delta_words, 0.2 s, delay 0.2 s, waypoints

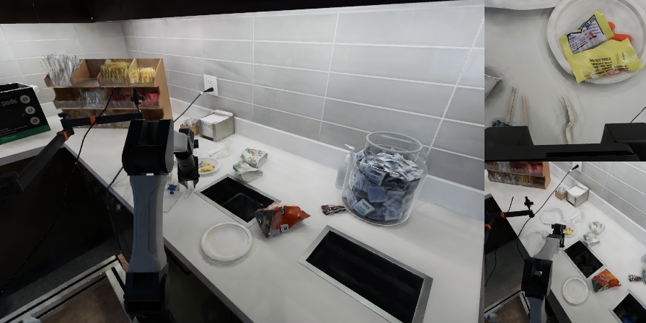R -215 560 789, -7 85 53, 99 0 12, 25. Camera 575, -1 49 87, 100 2 0

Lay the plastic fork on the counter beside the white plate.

R down 2 tipaway 0 close 2
